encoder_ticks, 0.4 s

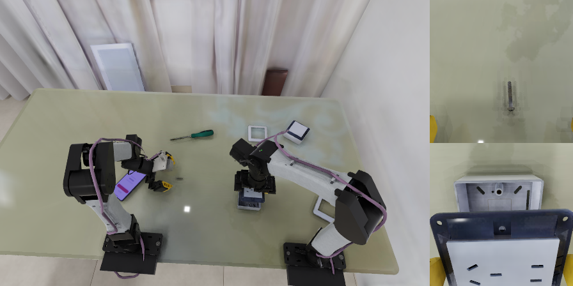R joints 49 94 70 -67 0 50, 188 -97 104, -1 -1 -100, -2 -100 1, 81. L joints 8 101 45 -38 50 97, 258 220 35, 6 -76 -64, -100 -6 -3, 94. Camera -128 18 895, 54 4 -84, 7 -100 0
2602,3118,2845,1291,2051,2614,81,2141,3192,2555,1617,2616,3153,94

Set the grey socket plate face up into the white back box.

2602,3118,2845,1291,2049,2614,41,2143,3196,2560,1590,2632,3150,94
